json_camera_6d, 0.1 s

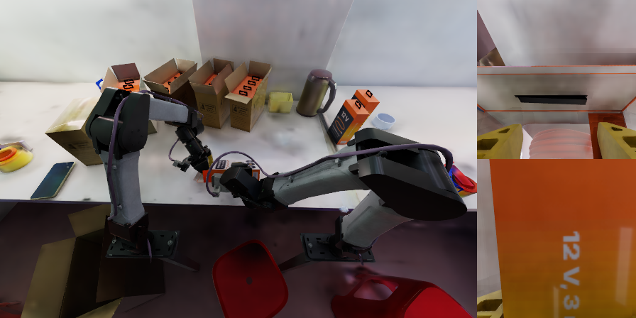R -11 56 611, -28 -29 91, 0 -95 -31, 49. L -114 43 642, 51 82 26, -2 -29 96, 53. Camera 579, 0 -62 -78
{"right": {"position": [-0.011, 0.056, 0.611], "rotation": [-0.960, 0.086, -0.268, 0.000, -0.952, -0.307], "gripper": 0.049}, "left": {"position": [-0.114, 0.043, 0.642], "rotation": [-0.862, 0.490, 0.133, -0.017, -0.290, 0.957], "gripper": 0.053}}

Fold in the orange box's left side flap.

{"right": {"position": [-0.011, 0.056, 0.611], "rotation": [-0.960, 0.086, -0.268, 0.000, -0.952, -0.307], "gripper": 0.004}, "left": {"position": [-0.147, 0.046, 0.617], "rotation": [-0.855, 0.497, 0.146, -0.020, -0.314, 0.949], "gripper": 0.052}}
